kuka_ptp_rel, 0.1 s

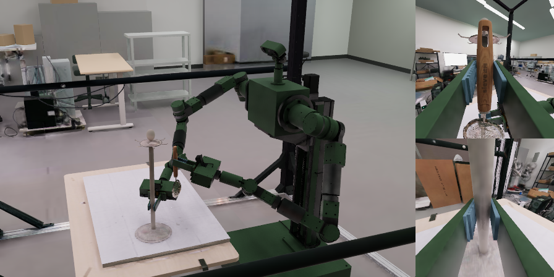R joints -22 102 -12 -51 -67 11 144, 726 210 122, 49 86 -16, 87 -50 2, 18. L joints 69 62 -59 -112 1 11 -37, 635 263 320, 81 -54 24, -56 -83 1, 22. Torso joints 543. Base. Camera 1042 1681 948, -33 -88 -34, -94 35 0

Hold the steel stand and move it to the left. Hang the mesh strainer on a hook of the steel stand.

R: GRIP(0.0)
L: PTP_REL {A1 -1.56, A2 -0.55, A3 0.51, A4 -0.44, A5 -0.75, A6 1.45, A7 -0.40}
L: GRIP(0.0)
